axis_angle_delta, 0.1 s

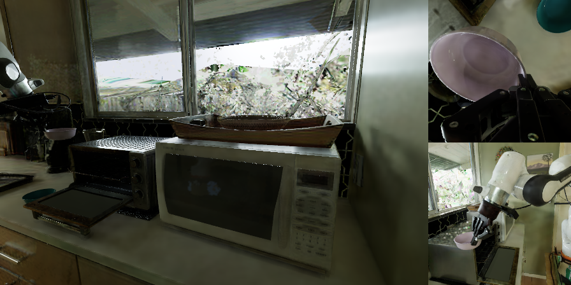R 437 467 324, 41 24 -88, -81 53 -24, 4. Camera 33 -579 428, 85 48 -19, 49 -87 -2

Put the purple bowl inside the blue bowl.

position: -2.7 2.4 0.9; rotation: 0.05 -0.10 0.99 3.3; gripper: 0.0
